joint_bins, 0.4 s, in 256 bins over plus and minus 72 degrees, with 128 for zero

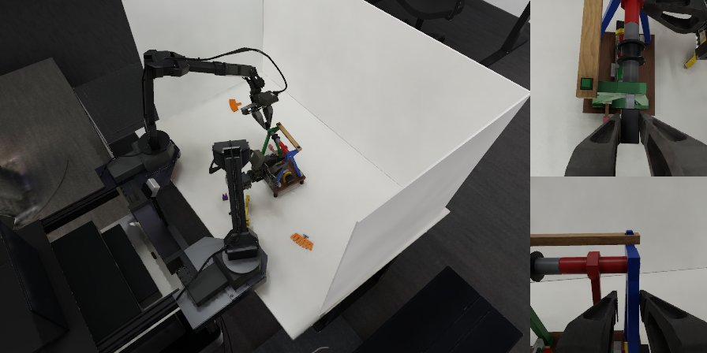R joints 60 27 49 -111 86 167, 335 -87 183, 99 -13 0, -13 -99 -1, 18. L joints -16 13 10 -38 66 96, 376 71 218, -6 -57 -82, -99 11 0, 15. Camera -222 -696 1231, 36 46 -81, 79 -61 0

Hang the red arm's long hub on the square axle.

128 128 128 128 128 128 67 126 128 127 128 127 126 0
